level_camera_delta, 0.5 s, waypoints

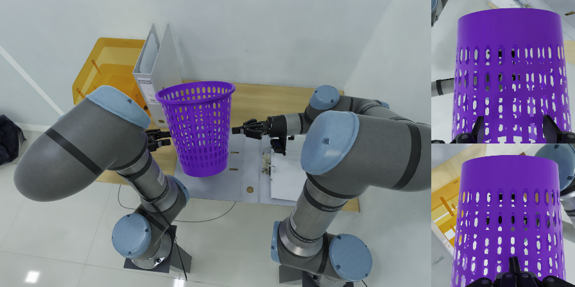R 28 755 483, -100 0 -9, 7 -55 -83, 0. L -201 756 461, 100 1 10, -8 55 83, 65. Camera 992, -5 87 50, 100 5 0

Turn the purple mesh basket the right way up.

R497525503561490485499 L499524498557505527499
